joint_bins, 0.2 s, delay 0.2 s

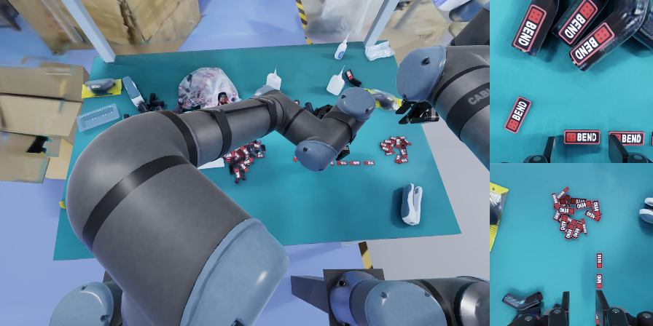R joints -88 -86 -112 -71 90 92, 449 -417 205, 0 1 -100, -100 0 0, 28. L joints -132 -125 -92 -53 90 -43, 398 -236 18, -1 0 -100, 2 -100 0, 52. Camera 82 -2 761, 39 0 -92, -1 -100 0

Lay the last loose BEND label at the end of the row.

128 128 128 128 128 128 81 135 134 122 128 128 74 191
